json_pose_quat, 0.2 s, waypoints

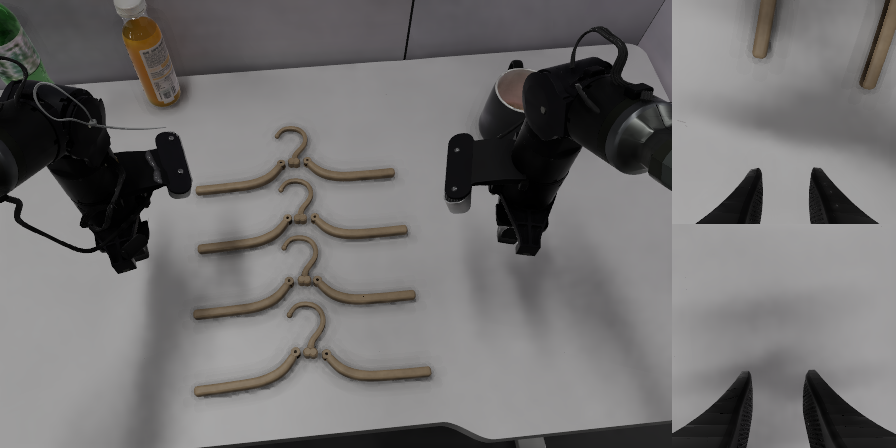R 327 -243 112, -1 0 -100, 98 -20 -1, 26. L 340 194 101, -3 -2 -100, -97 -26 3, 25. Camera 6 -18 714, 49 -4 -87, -7 -100 0
{"right": {"position": [0.327, -0.243, 0.112], "rotation": [0.004, -0.775, -0.632, 0.005], "gripper": 0.026}, "left": {"position": [0.340, 0.194, 0.101], "rotation": [0.015, 0.794, -0.608, -0.006], "gripper": 0.025}}

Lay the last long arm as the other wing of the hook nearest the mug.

{"left": {"position": [0.317, 0.246, 0.109], "rotation": [0.009, 0.830, -0.558, -0.005], "gripper": 0.026}}
